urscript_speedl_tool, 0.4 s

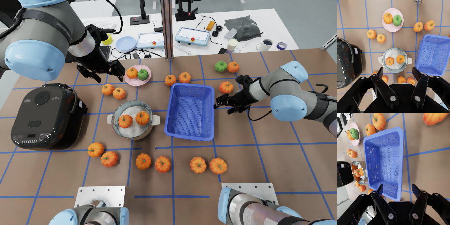R 233 625 303, -49 87 0, 87 48 -11, 88. L -256 434 354, 2 100 10, 100 -2 0, 88. Camera 806, -4 90 43, 100 5 0

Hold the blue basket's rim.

speedl(in_tool([-0.014, 0.002, 0.021, 0.16, 0.07, 0.01]), a=5) # right
rq_move(0) # right
speedl(in_tool([0.000, 0.000, 0.000, 0.00, 0.00, 0.00]), a=5) # left
rq_move(0) # left
